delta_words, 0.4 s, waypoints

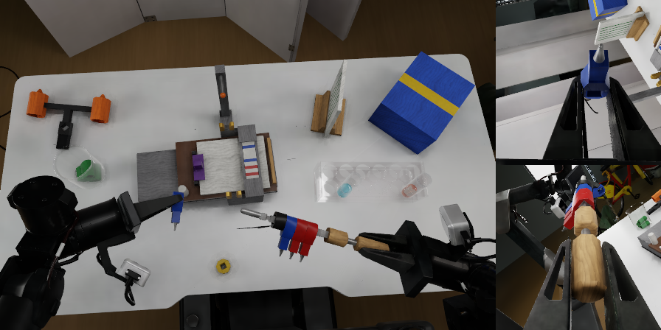R 175 572 56, -95 -19 24, 9 58 81, 22. L -115 588 126, 88 28 39, -30 95 1, 21. Camera 895, 0 95 30, 100 0 0

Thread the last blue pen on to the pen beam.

R right 0 close 22 L right 69 up 53 near 19 tipaway 7 cw 13 tipright 9 close 21
